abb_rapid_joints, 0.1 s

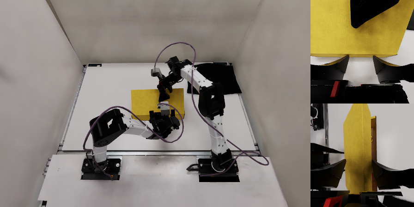R joints 25 131 118 -65 -50 -50, 378 -6 131, -18 75 -64, 96 -2 -30, 84. L joints -67 108 56 2 -59 -49, 270 -17 68, 92 1 -39, 3 -100 6, 86. Camera -209 2 946, 54 2 -84, 1 -100 -2
T_ROB_R: MoveAbsJ [24.9,130.5,118.1,-64.6,-49.7,-50.3], vmax, fine, tool0;
T_ROB_R: g_MoveTo 84.5;
T_ROB_L: MoveAbsJ [-67.5,107.9,55.9,2.0,-58.7,-48.8], vmax, fine, tool0;
T_ROB_L: g_MoveTo 85.6;

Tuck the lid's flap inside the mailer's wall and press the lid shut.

T_ROB_R: MoveAbsJ [23.9,132.9,118.5,-68.0,-53.6,-49.1], vmax, fine, tool0;
T_ROB_R: g_MoveTo 82.8;
T_ROB_L: MoveAbsJ [-66.8,107.8,55.8,2.0,-60.8,-48.8], vmax, fine, tool0;
T_ROB_L: g_MoveTo 86.0;
